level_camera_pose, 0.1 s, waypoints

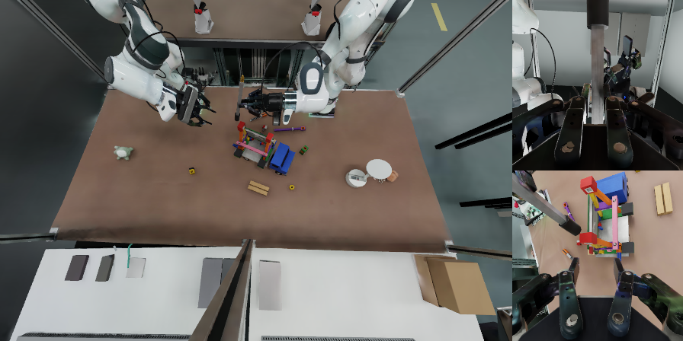R -202 618 457, 60 79 13, -38 43 -82, 48. L -60 568 490, -100 8 3, -3 5 -100, 14. Camera 1053, 0 95 31, 100 0 0
R449654364560579513462543418048 L485642373400508503497505400014

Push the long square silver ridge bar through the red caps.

R457655365575565513474546415048 L495641366400500499501528404000
